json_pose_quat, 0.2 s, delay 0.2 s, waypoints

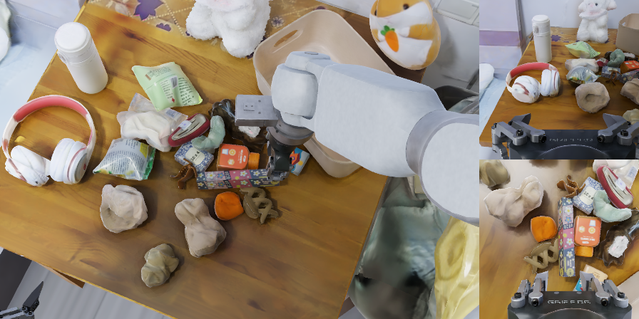R 524 -52 120, -1 12 -99, 100 4 -1, 46. L 302 347 188, 79 -20 -58, -24 -97 0, 102. Camera 148 -17 1156, 35 2 -94, 5 -100 0
{"right": {"position": [0.524, -0.052, 0.120], "rotation": [0.047, -0.692, -0.719, -0.039], "gripper": 0.046}, "left": {"position": [0.302, 0.347, 0.188], "rotation": [0.056, 0.881, -0.107, 0.457], "gripper": 0.102}}

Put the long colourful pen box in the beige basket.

{"right": {"position": [0.524, -0.046, 0.096], "rotation": [0.046, -0.686, -0.725, -0.041], "gripper": 0.047}}
